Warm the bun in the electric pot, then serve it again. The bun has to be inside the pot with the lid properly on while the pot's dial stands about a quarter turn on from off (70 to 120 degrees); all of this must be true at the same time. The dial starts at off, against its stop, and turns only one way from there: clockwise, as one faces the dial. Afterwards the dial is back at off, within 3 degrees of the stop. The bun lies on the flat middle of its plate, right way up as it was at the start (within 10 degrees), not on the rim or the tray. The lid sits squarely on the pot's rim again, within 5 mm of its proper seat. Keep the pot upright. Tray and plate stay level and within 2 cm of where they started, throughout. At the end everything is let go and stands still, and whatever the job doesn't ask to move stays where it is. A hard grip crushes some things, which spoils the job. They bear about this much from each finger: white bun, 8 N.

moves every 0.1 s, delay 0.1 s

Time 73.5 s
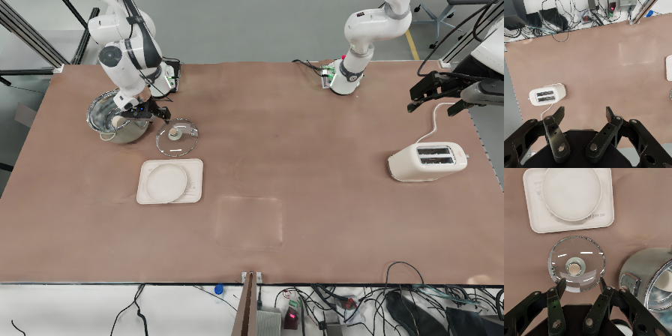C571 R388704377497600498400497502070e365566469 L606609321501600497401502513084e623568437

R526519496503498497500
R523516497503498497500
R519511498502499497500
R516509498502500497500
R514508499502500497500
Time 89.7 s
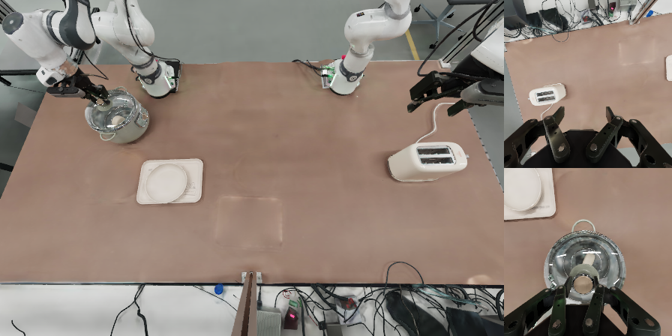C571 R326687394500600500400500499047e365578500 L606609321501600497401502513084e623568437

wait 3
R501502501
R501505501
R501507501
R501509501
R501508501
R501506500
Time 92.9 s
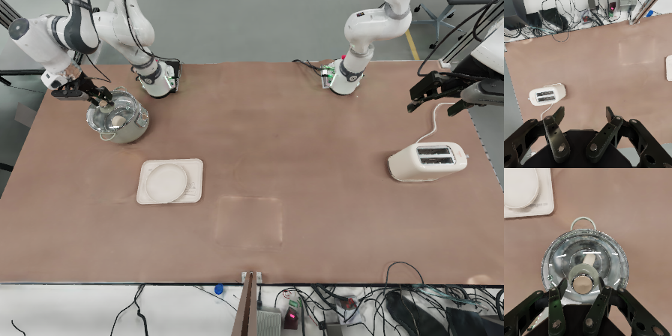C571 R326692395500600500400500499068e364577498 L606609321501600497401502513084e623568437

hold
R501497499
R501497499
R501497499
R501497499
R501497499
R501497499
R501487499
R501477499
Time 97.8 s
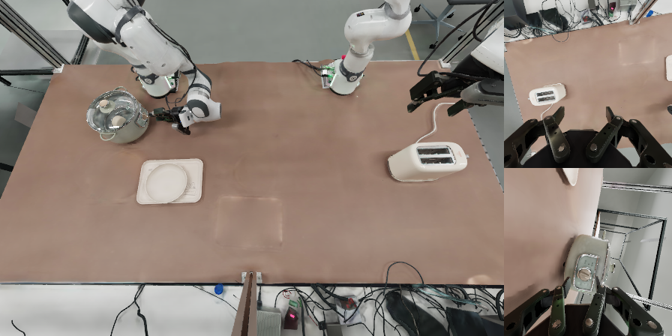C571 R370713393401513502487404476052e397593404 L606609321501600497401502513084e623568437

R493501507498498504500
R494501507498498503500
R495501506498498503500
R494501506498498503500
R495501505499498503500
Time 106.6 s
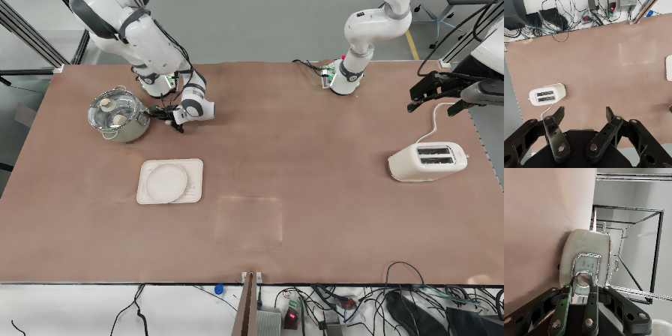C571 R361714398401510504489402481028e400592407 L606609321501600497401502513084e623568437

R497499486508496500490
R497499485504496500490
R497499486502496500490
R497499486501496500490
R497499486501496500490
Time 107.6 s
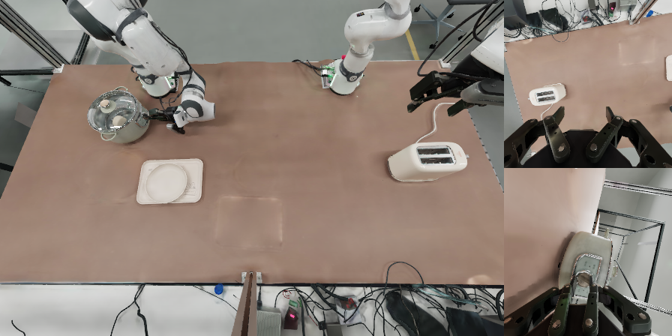C571 R361714394401510501490405472027e398592406 L606609321501600497401502513084e623568437

R497500502
R497500502502499501490
R497500502505499501490
R497500502504499501490
R497499502
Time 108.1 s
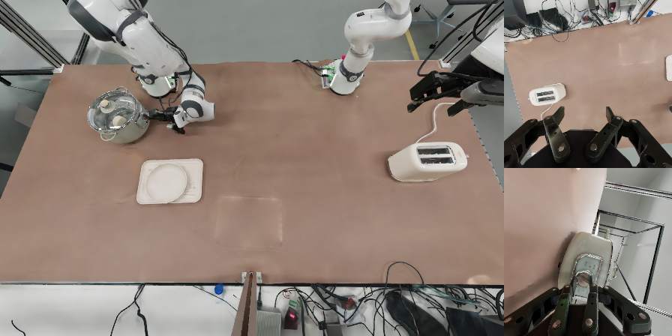C571 R361714394401510500490405469027e398593405 L606609321501600497401502513084e623568437

R498499502
R498499502
R498499502
R498499502
R498499502
R498499502
R499499501
R499499501503500500490
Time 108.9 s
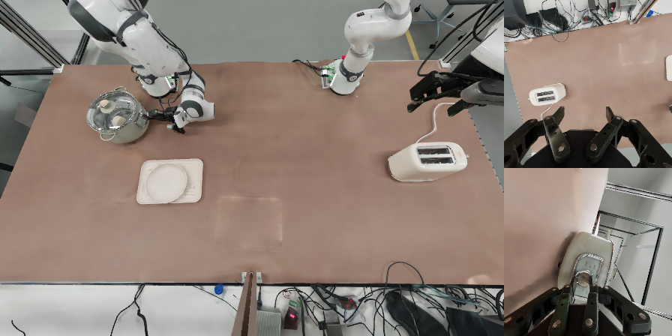C571 R361714394400509500491406467027e398593405 L606609321501600497401502513084e623568437

R500499501505500500490
R500499501504500500490
hold
hold
hold
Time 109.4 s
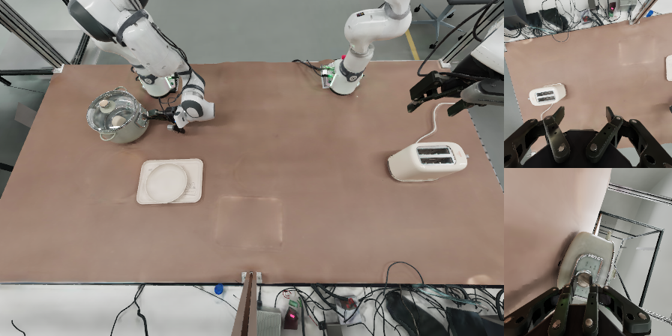C571 R360714394400509500491407464027e398593405 L606609321501600497401502513084e623568437

R500499501504500500490
R500499501507500500490
R500499501509500499490
R500500500509500499490
R500500500507500499490
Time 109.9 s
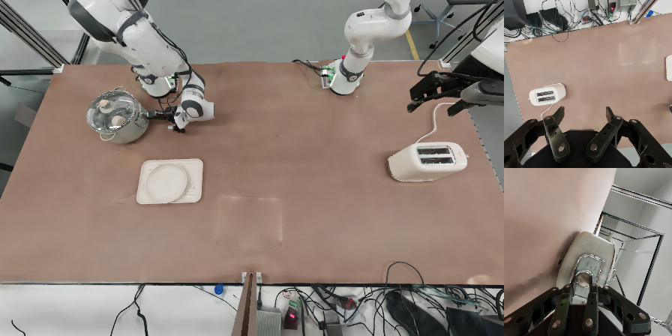C571 R360714395400509500492410458027e398593405 L606609321501600497401502513084e623568437

R500500500504501499490
hold
hold
hold
hold
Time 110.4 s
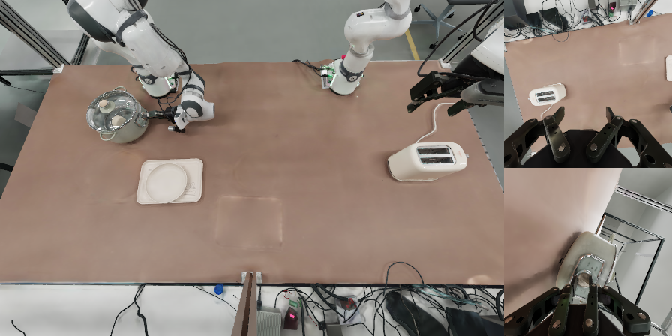C571 R360714395400509500492412454026e398593405 L606609321501600497401502513084e623568437

hold
hold
hold
hold
R502500499
R502500499499500500527
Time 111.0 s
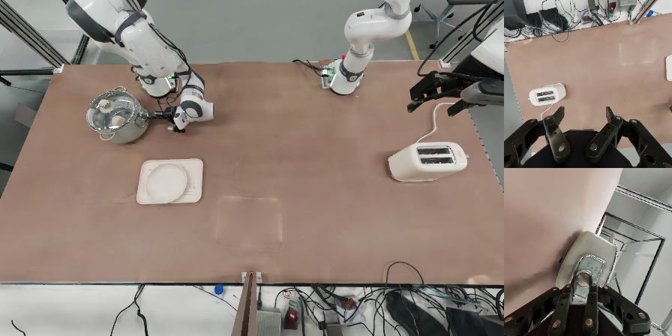C571 R360714395400509501491412453026e397593405 L606609321501600497401502513084e623568437

R502500499499500500527
R502500499499500500527
R503502500499500499517
R503505500500500498506
R503506501
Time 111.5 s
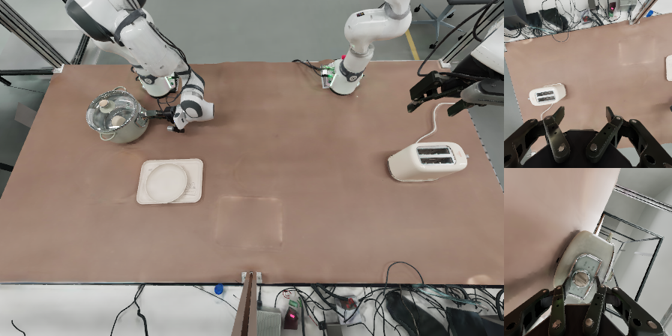C571 R360712394400508501492411454052e397592405 L606609321501600497401502513084e623568437

R503506502
R503506502
R502505502
R502504502
R501502501
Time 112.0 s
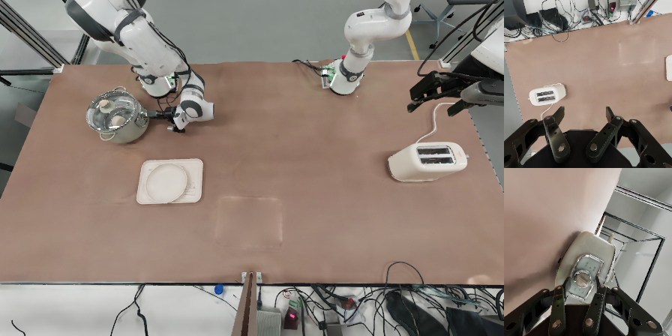C571 R360713394400510501491412454052e397592405 L606609321501600497401502513084e623568437

R501502501
R505501501496500500500
R509500501491501500500
R513499501487501501500
R514499502485502501500
R514498503486502501500
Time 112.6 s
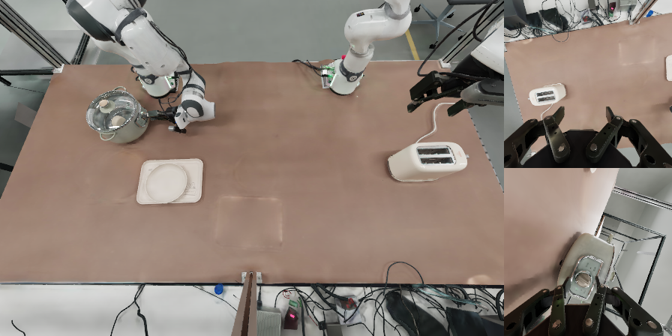C571 R362714394401511499490409459052e398592405 L606609321501600497401502513084e623568437

R511497504488503502500
R510497504488503502500
R509496504487504503500
R508495504488504503500
R506495504491503503500
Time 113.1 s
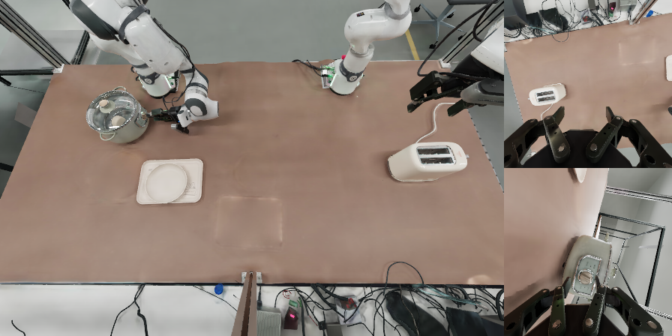C571 R366714393401513498488405471052e400592407 L606609321501600497401502513084e623568437

R503496504493503503500
R501496504495503503500
R500496504496503504500
R500496504496503504500
R500496504496503504500
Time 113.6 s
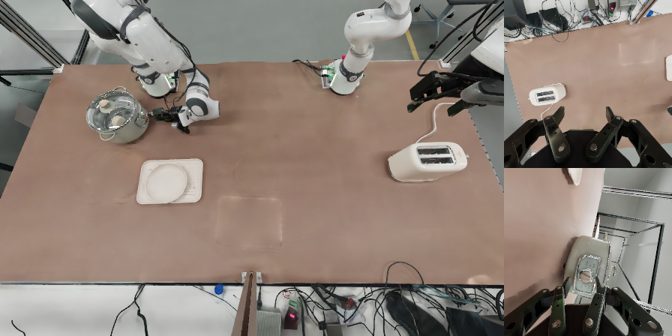C571 R367714393401512499488404474052e400592407 L606609321501600497401502513084e623568437

R501498504497502503500
R501500503
hold
hold
hold
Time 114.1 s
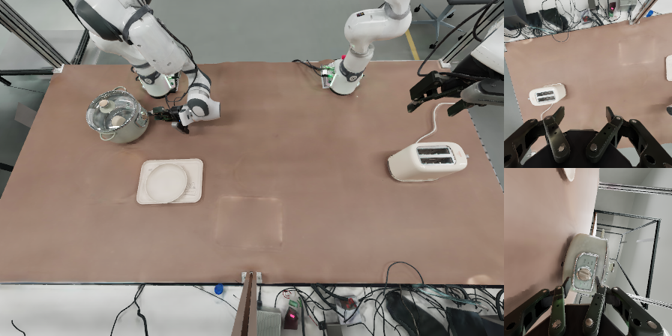C571 R368713395400510500491403478052e401593407 L606609321501600497401502513084e623568437

hold
hold
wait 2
R506493499501503494500
R512486499502506488500
R514476496503509481500
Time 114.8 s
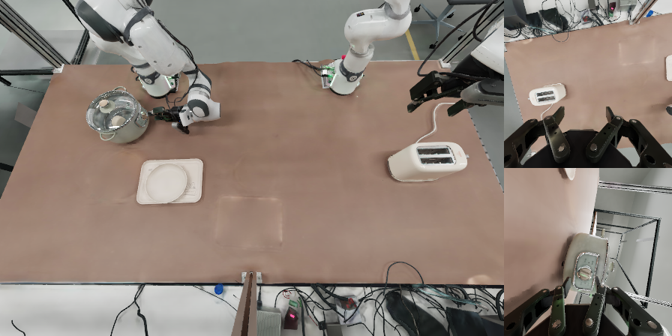C571 R368713395401510502490403478052e401593408 L606609321501600497401502513084e623568437

R513467492505510475500
R505459489505511472500
R497455490505510471500
R491454492504510471500
R489456494504509471500
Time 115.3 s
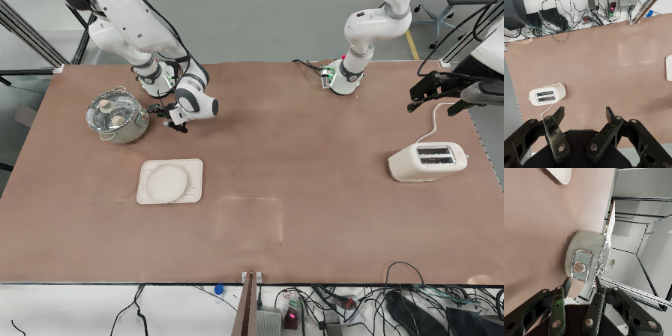C571 R374702392408534519462410478052e389579419 L606609321501600497401502513084e623568437

R488459495503508472500
R487461494502508472500
R484463494500508472500
R482464494499508472500
R478466496497507472500
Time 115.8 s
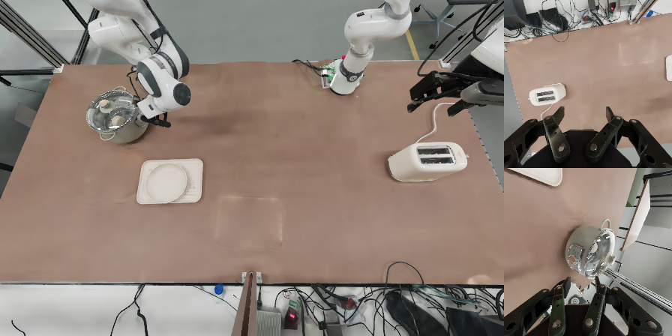C571 R372686389427560533433428483052e373567442 L606609321501600497401502513084e623568437

R475468497496506472500
R471471499493506472518
R467473500491505473518
R461476502488505474516
R457479504485504475500
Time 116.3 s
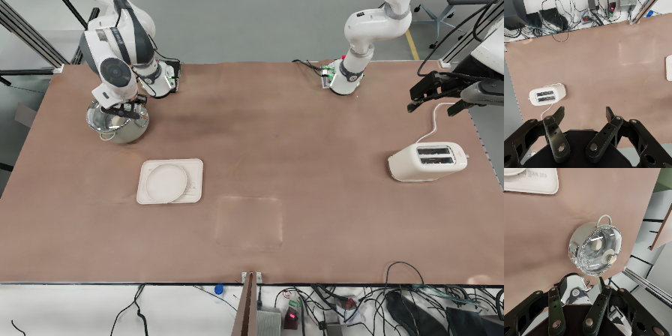C571 R363674388455581539412453496068e362565463 L606609321501600497401502513084e623568437

R468487505488502482500
R467492507486501484500
R466495507485501486500
R468498505486500488500
R462497506484500488500
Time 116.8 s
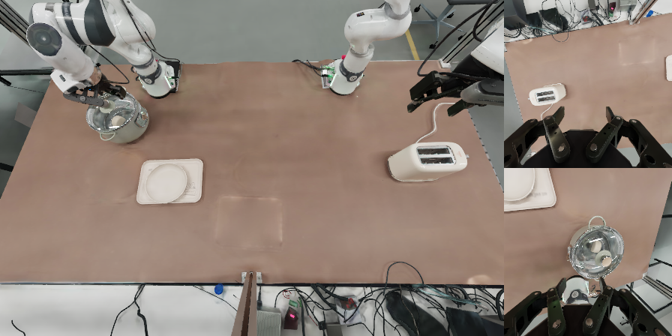C571 R350669389477593530404474508070e356570483 L606609321501600497401502513084e623568437

R457497507482500488500
R457497507482500490500
R453501509481500491500
R452505509481500493500
R457508508484499496500
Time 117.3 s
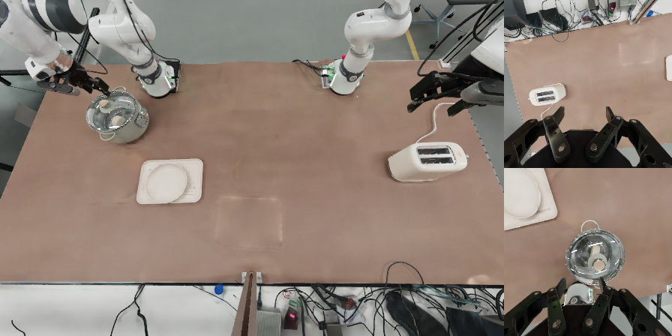C571 R337668391496599515402494517070e355577498 L606609321501600497401502513084e623568437

R467514508487498499500
R476518506491497501500
R482520504493496503500
R483518504494496504500
R485512503495496505500
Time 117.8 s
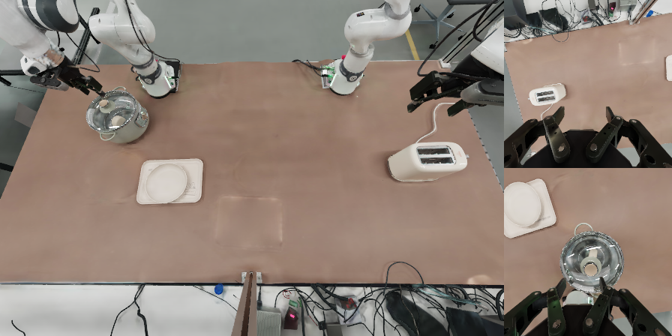C571 R330674394504600504402503520070e356582506 L606609321501600497401502513084e623568437

R485509503495496505500
R486508502496496505500
R486508502496496505500
R487509502496496505500
R486509502496496505500
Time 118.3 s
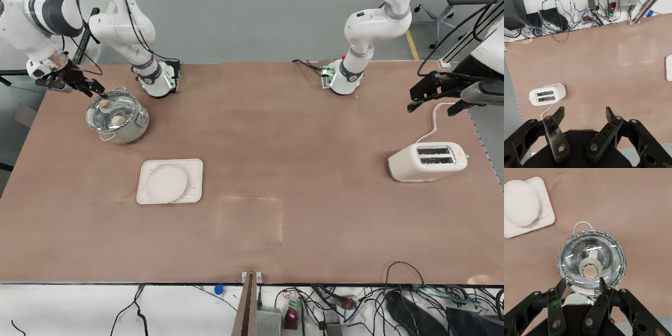C571 R330678394505600503402504519070e356583506 L606609321501600497401502513084e623568437

R486509503497496505500
R486507502497497505500
R486504502497497506500e503506508
R485502501497496506500e503506508
R486501500497497506500
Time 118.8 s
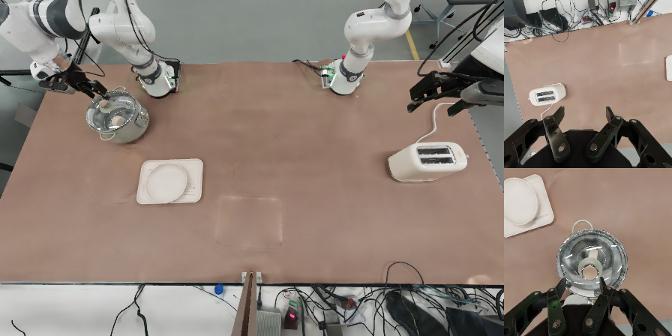C571 R330680395505600503402504519070e356583506 L606609321501600497401502513084e623568437

R488500499497497505500
R488500499496497505500
R491500500497497504500
R494499501497498502500
R497499502
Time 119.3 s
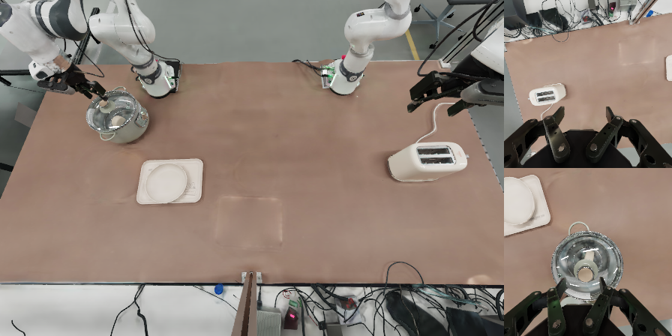C571 R327681395501600501402500517070e356583507 L606609321501600497401502513084e623568437

R499499501
hold
hold
hold
hold
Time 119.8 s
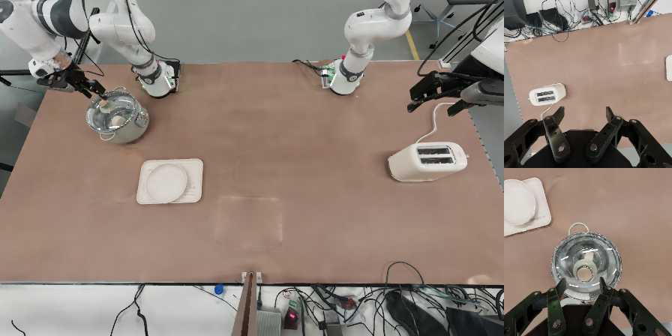C571 R326680395500600499401500516070e357585509 L606609321501600497401502513084e623568437

hold
R499507498
R498514496
R498521497
R498526498
R497528499503500500500
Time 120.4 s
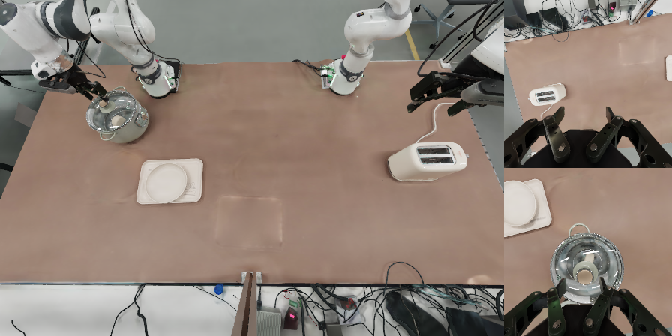C571 R327683394501600497401501516070e356585509 L606609321501600497401502513084e623568437

R497527500504501501500
R496520500504501501500
R495513501504501501500
R495507501503501501500
R495504500503501501500
